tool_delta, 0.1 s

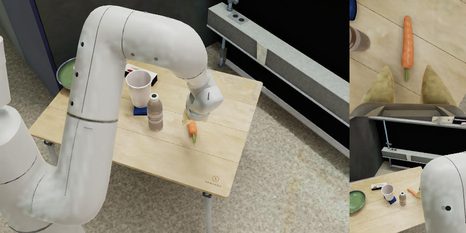R 72 1010 867, -5 94 35, 99 0 15, 70. Camera 1099, 0 75 66, 100 0 0

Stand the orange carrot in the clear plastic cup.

R484501538501499501501
